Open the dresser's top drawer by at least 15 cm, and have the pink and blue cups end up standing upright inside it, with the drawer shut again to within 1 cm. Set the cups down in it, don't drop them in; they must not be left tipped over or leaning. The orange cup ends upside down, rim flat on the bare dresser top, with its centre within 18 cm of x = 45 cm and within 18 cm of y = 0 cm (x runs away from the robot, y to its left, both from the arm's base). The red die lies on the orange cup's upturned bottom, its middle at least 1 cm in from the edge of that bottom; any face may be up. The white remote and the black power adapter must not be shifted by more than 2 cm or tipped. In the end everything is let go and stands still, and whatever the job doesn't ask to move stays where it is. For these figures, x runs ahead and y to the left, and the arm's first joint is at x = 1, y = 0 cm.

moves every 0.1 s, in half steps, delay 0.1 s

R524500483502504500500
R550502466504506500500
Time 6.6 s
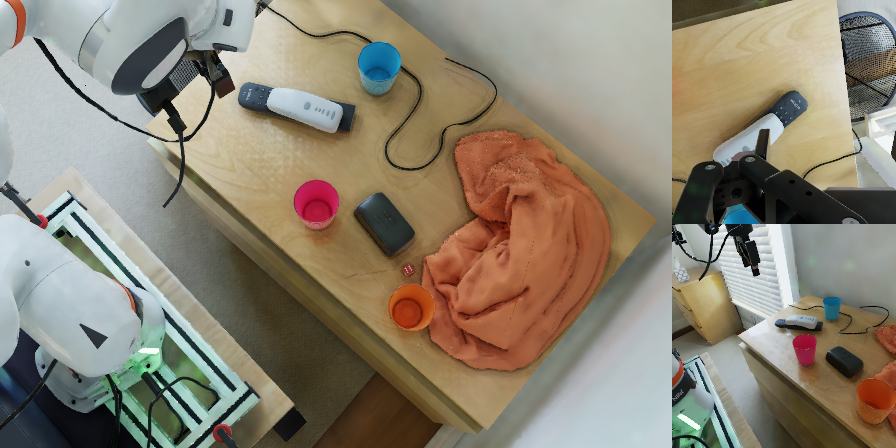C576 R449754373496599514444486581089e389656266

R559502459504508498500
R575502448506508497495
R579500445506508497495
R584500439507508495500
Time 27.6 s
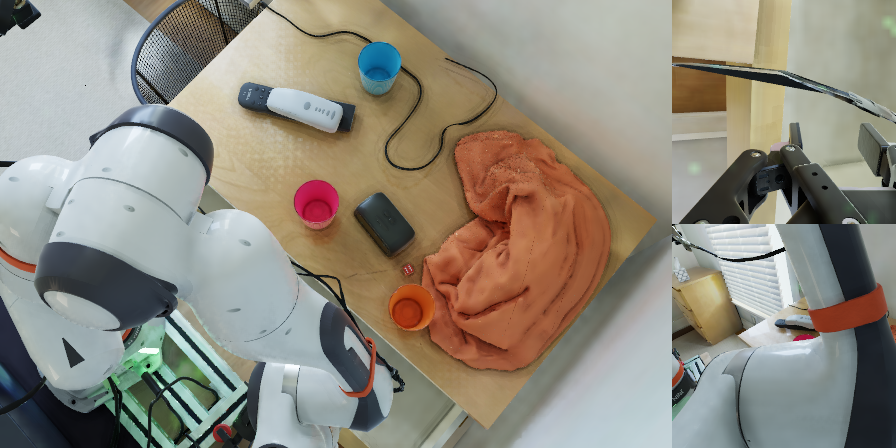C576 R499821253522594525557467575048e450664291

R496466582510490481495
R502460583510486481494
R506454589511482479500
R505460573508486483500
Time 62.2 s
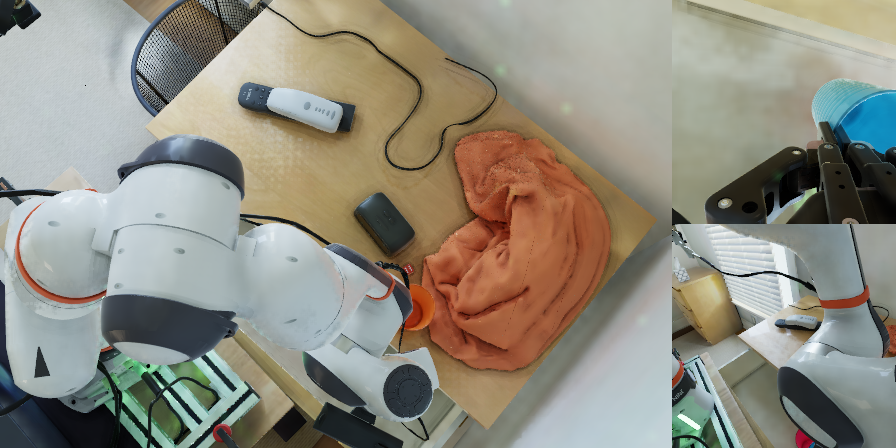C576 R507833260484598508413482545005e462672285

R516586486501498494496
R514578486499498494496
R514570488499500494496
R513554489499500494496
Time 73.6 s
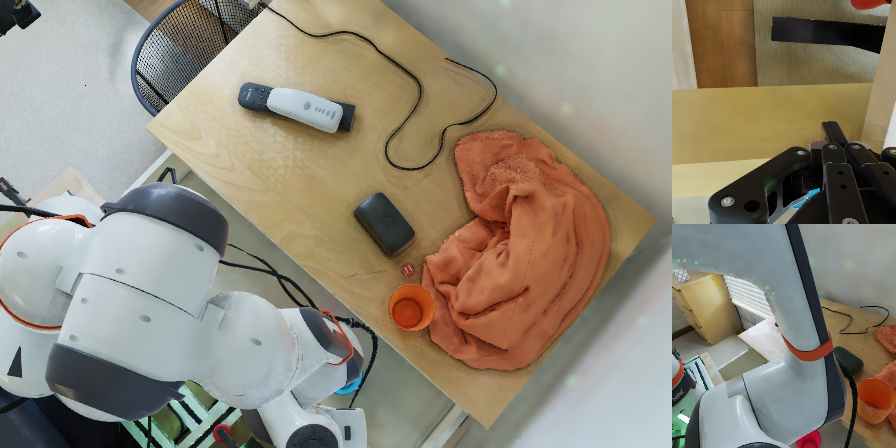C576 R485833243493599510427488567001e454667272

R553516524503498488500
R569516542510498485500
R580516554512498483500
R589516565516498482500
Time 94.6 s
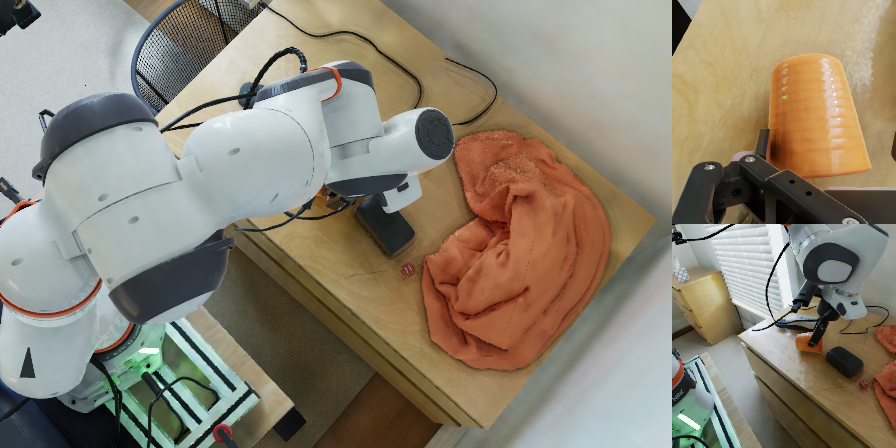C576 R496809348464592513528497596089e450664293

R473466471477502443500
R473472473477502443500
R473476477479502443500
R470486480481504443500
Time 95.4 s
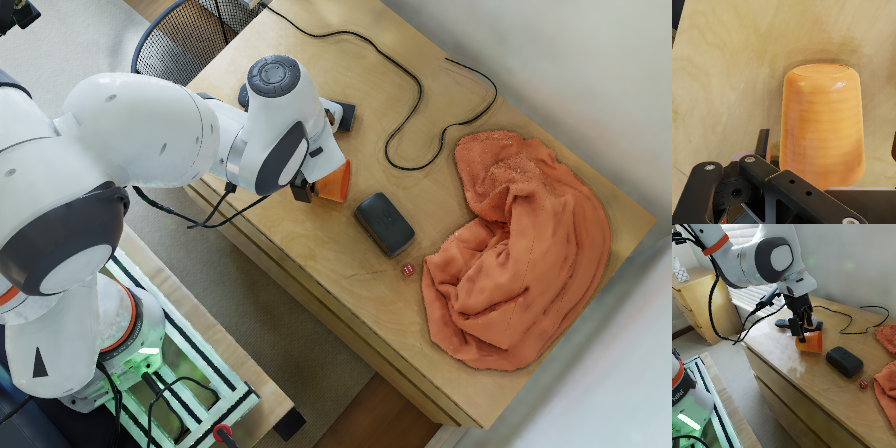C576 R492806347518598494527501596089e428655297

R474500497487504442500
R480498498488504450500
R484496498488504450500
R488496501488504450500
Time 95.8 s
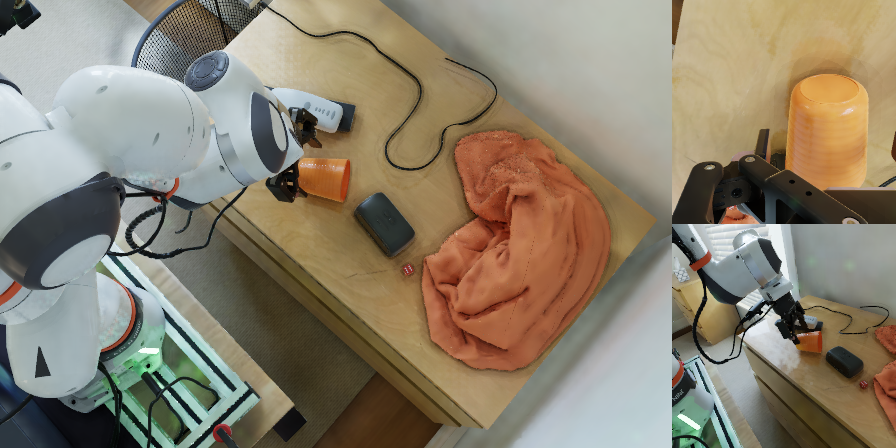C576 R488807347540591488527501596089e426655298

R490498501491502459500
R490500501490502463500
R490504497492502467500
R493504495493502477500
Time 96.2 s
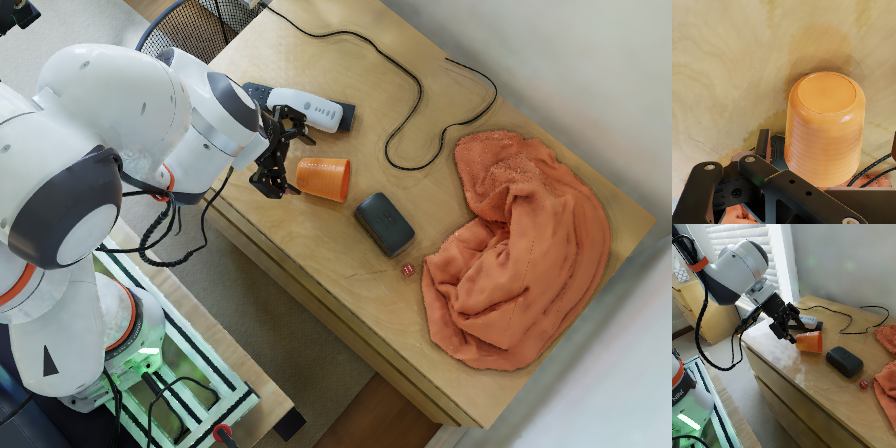C576 R487806347558580483528500596089e425656301

R494504497496500485500
R498504496499500492500
R502502496
R500502496
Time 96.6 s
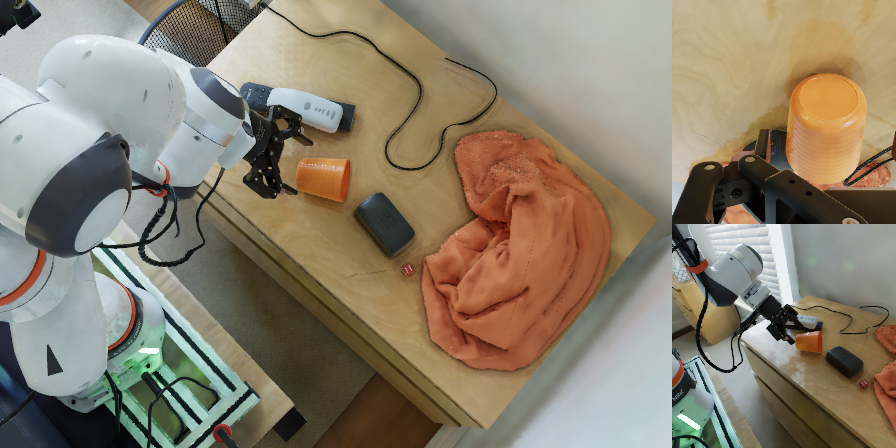C576 R486806347563575481528500596089e427656303

R500502496
R500502496
R500502496
R500502496
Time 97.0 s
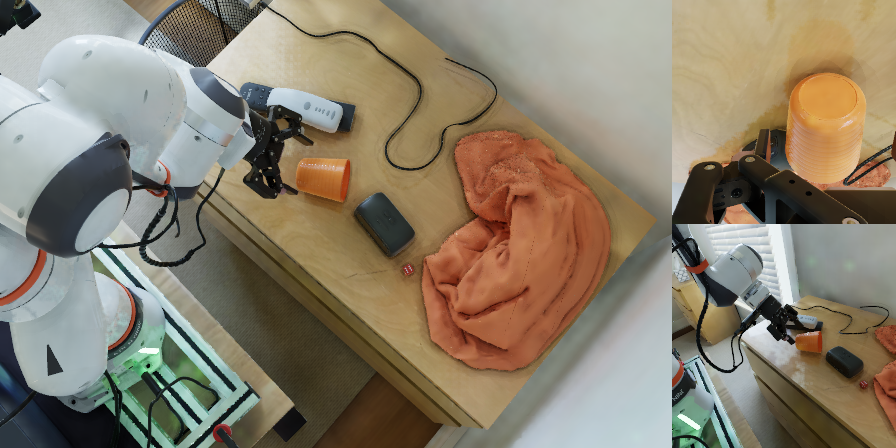C576 R486806347563575482528500596089e427656303

R498502496
R498502498
R498500496
hold
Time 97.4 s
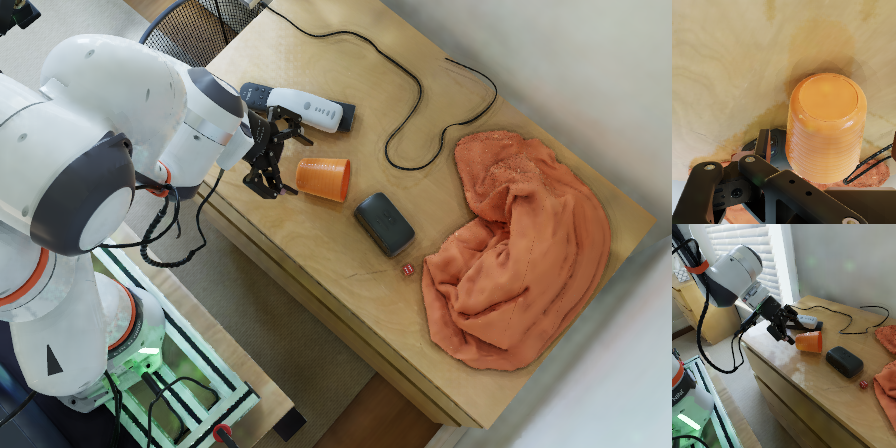C576 R486807347564574482528499596089e427656303

hold
R504508498500492500500
R510516503498482500500
R525534497500484502500
R535550490500490504500
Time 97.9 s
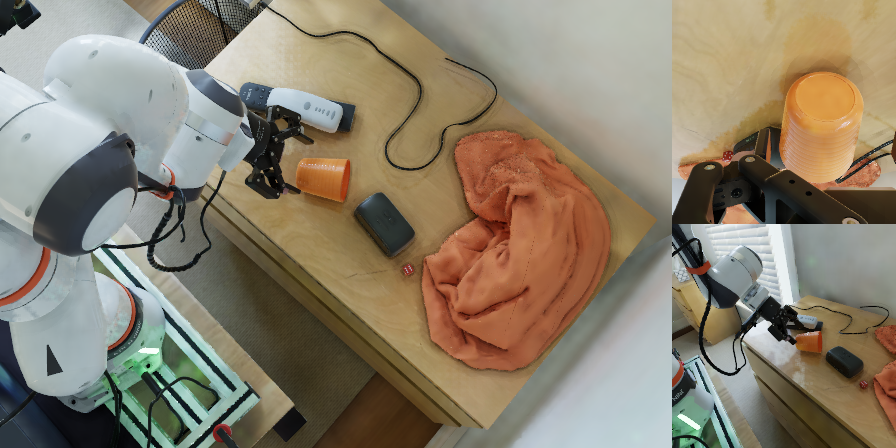C576 R487807348566573485523499597089e429657303

R540554487
R539554491
R528542499
R520530502
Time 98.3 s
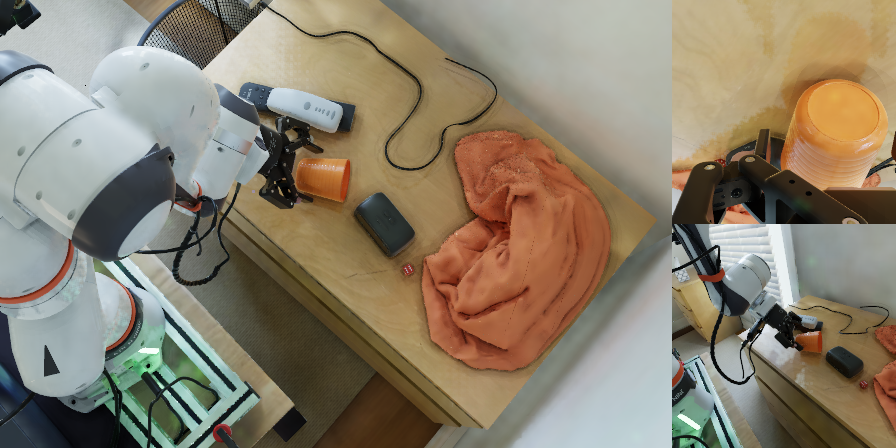C576 R492813346567574487519500598089e437660304

R511518505
R508508503
R506504501500502500460
R506502499500502500460
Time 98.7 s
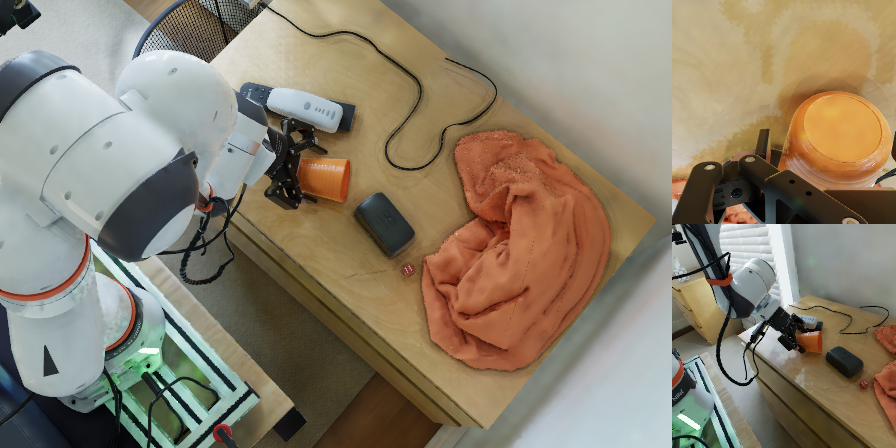C576 R493816346566574487520500598087e441662304

R504502498500502500460
R504502500500500500460
R504502500500500500460
R502502500500500500460
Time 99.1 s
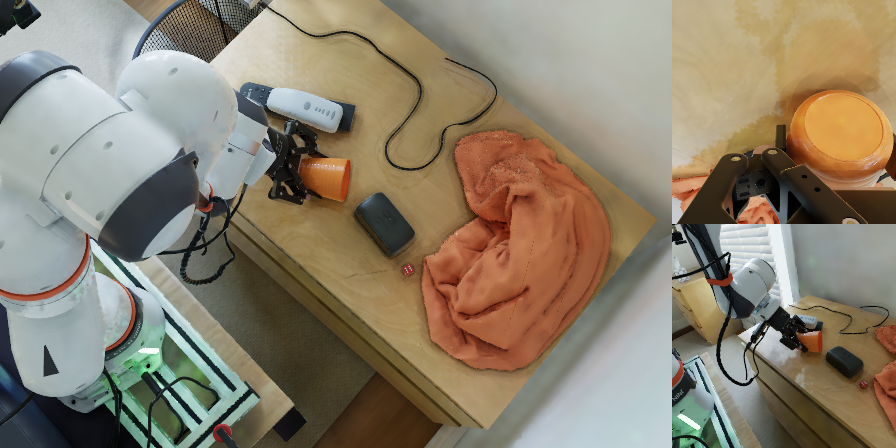C576 R494815346566574487520500598067e441662304

R502502500500500502460
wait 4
R502474500
R502446500
R500426498
R498410498
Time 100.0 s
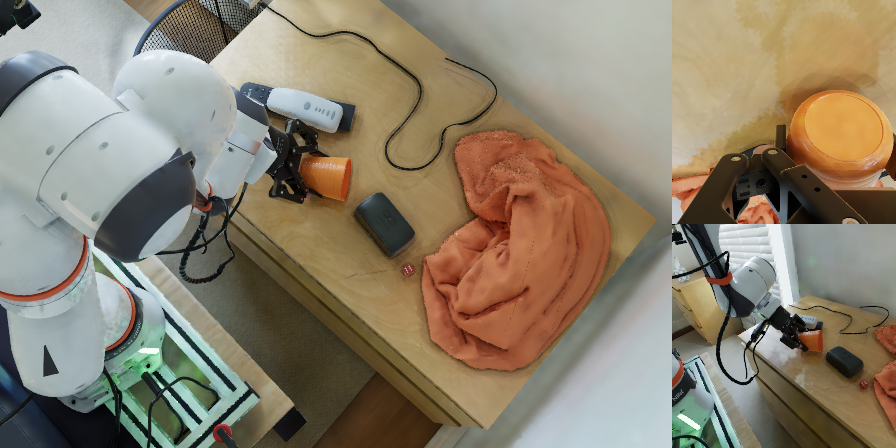C576 R494814347565575487521500598067e440661304

R495424493
R491446489
R488468484
R488482484
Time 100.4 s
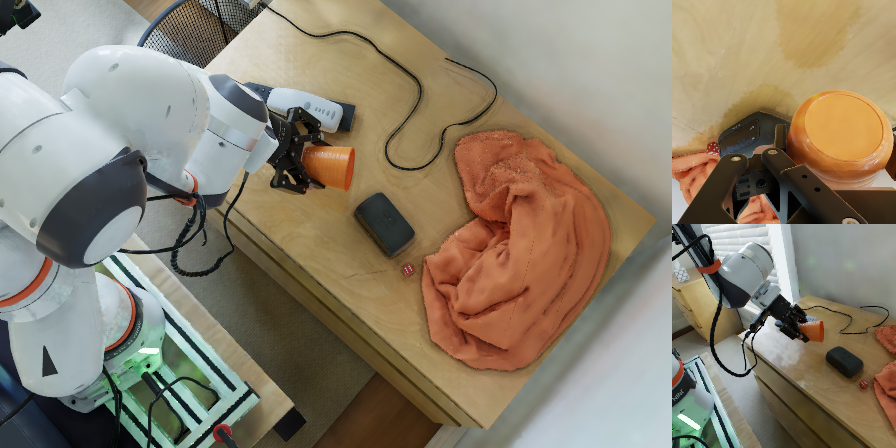C576 R495805348566574487520499598067e430657301

R487488488
R489490491
R491490491
R491490493
R491490493
R491490493
R491490493
R491490493
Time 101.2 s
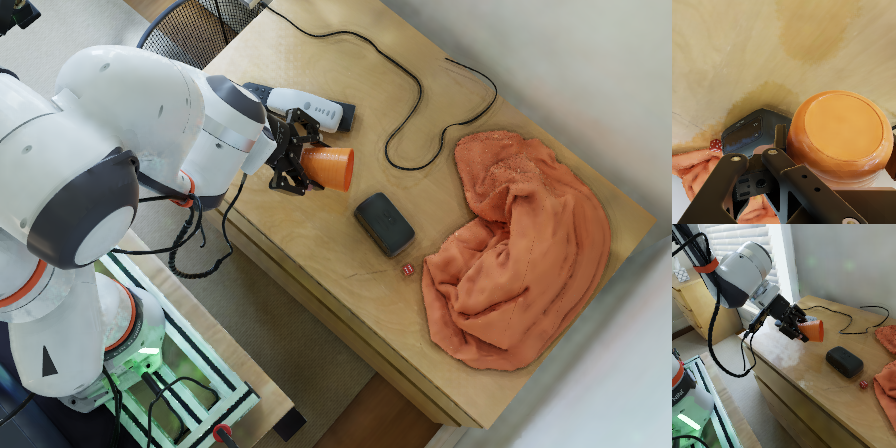C576 R495805347566574487520499598067e429656301

R493488493
R495490493
R496492496
R498496496
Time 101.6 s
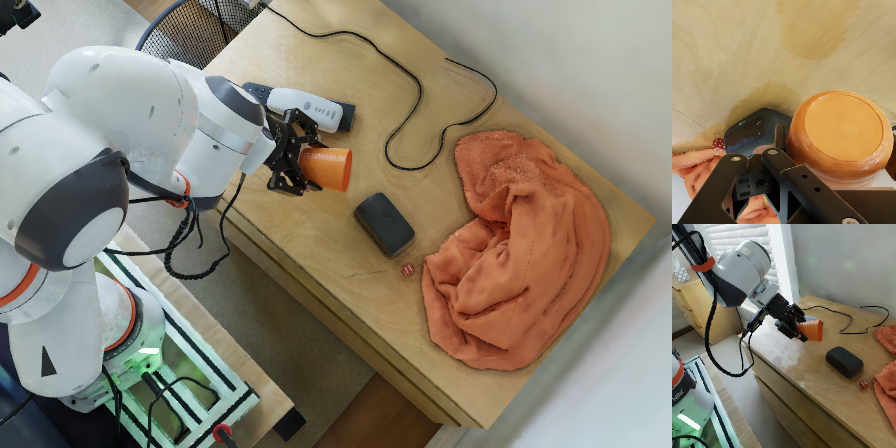C576 R494804347565575487520500598067e427656301

hold
hold
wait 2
R496500500501498512490
R494500497499496524490
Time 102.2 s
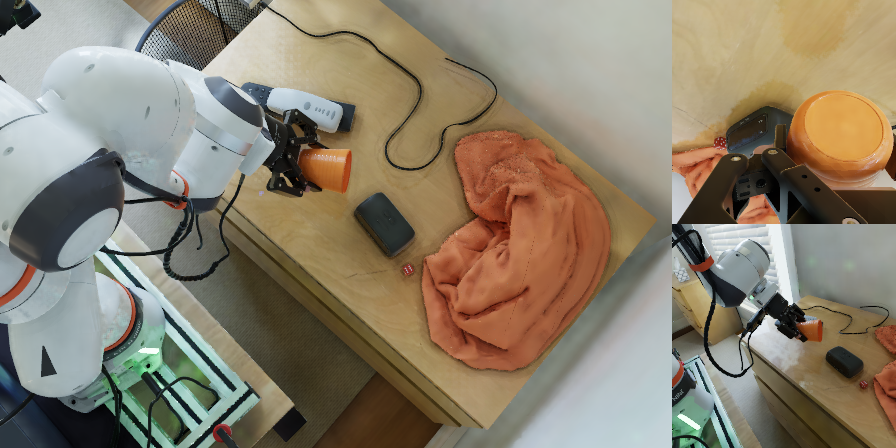C576 R494804346565575487520500598067e426655300

R495498495499494538490
R499494492499492544490
R499494492500490548490
R497494492500488550490
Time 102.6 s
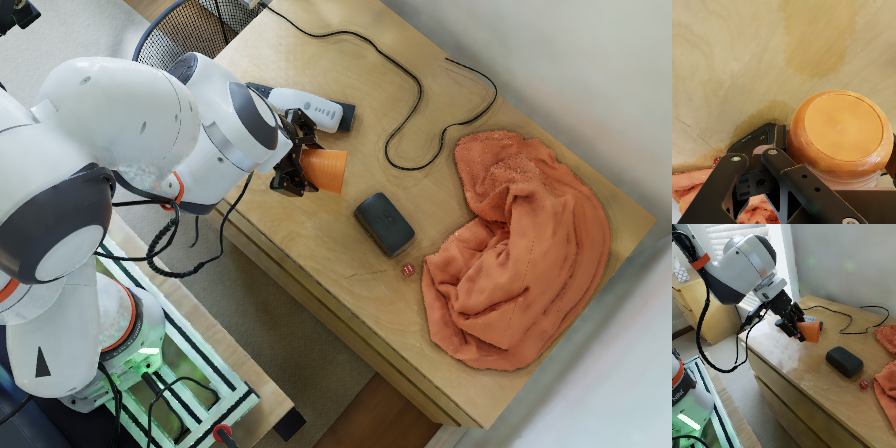C576 R492804346549586488517504598067e424655298

R493498491500486552490
R487502488498486554490
R484504486497486556490
R480504485497484558490
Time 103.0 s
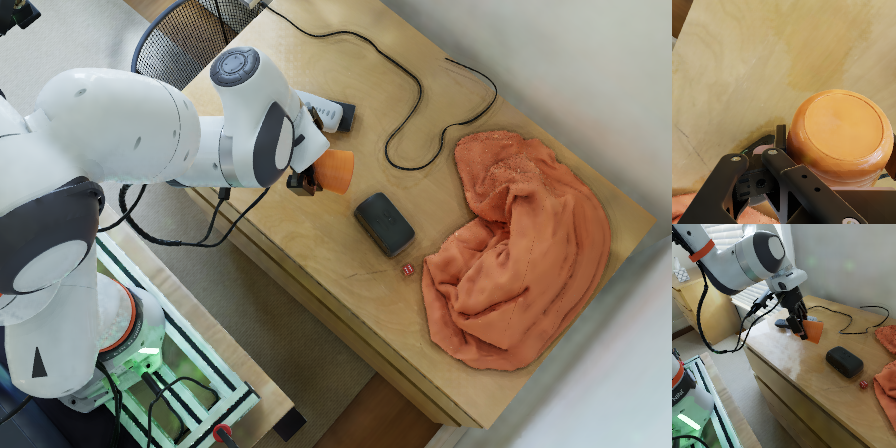C576 R492802346527596491511506599067e423654297

R476506485495484562490
R473504491494484564490
R474506497494484566490
R473510503494484566490
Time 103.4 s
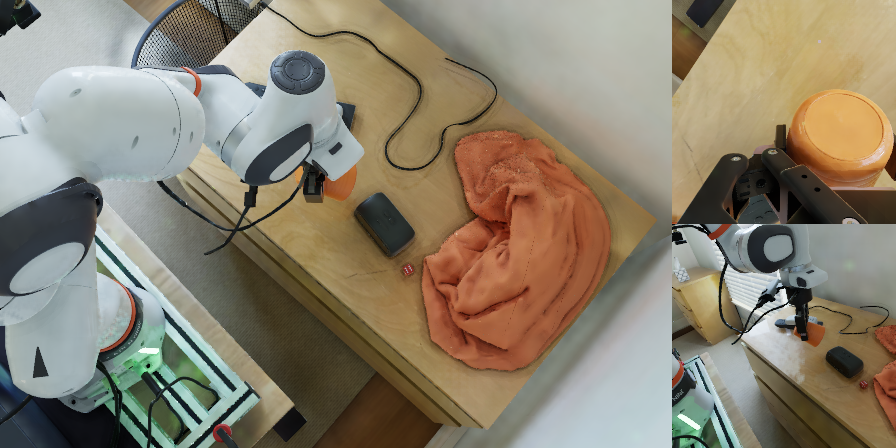C576 R491801343502600492503508600067e423654296

R473514503496486568490
R476516501496488570490
R480516502496490570490
R482516500496490570490
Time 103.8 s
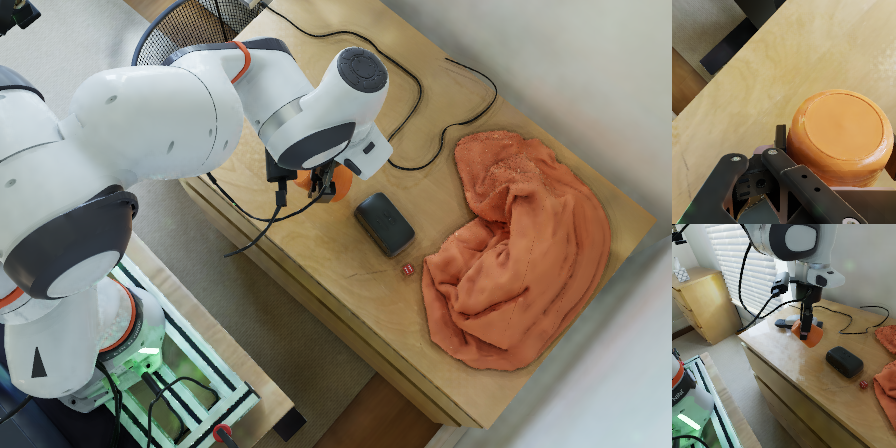C576 R488800342476597490493509599067e432656296

R482514502496490570490
R482514502496490570490
R482512500496490570490
R484510498495490572490
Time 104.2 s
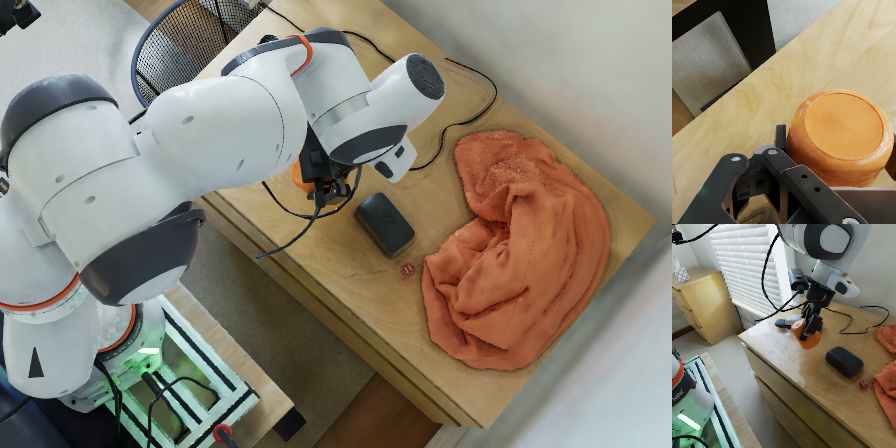C576 R487799341451586487484506599067e446663296

R484512496494490570490
R486514496494490570490e628614521
R491532495494494554490
R495544495492496537490
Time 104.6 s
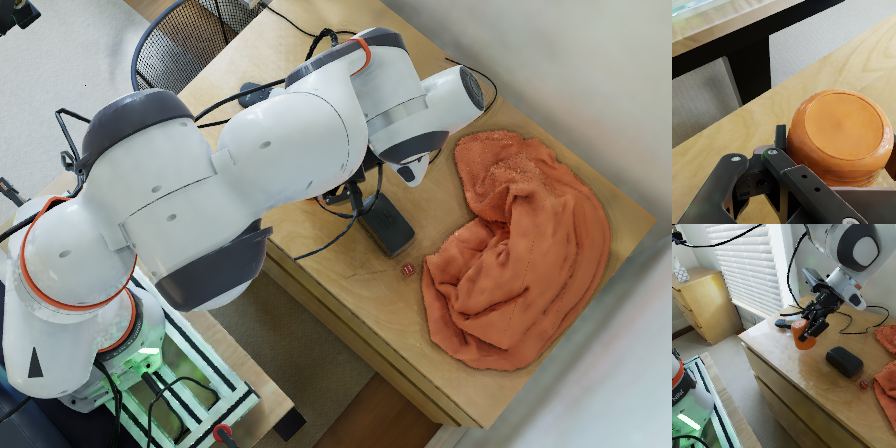C576 R485799341430569484478500598067e461672296

R492550497491496525490
R489542495490496519490
R489534491488496517490
R489526487488496515490
